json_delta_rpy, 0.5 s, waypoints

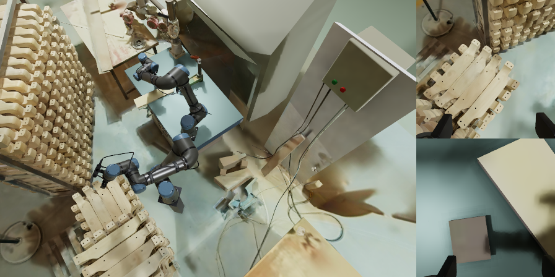R 457 -726 202, -17 -3 -98, -16 99 0, 88. L 370 357 544, 49 3 -87, -1 -100 -4, 88. Camera -404 615 2233, 10 -39 -92, -97 -24 0

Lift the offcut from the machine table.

{"right": {"position": {"x": -14.7, "y": -44.9, "z": 14.9}, "rotation": {"roll": 1.8, "pitch": -10.1, "yaw": 7.4}}}
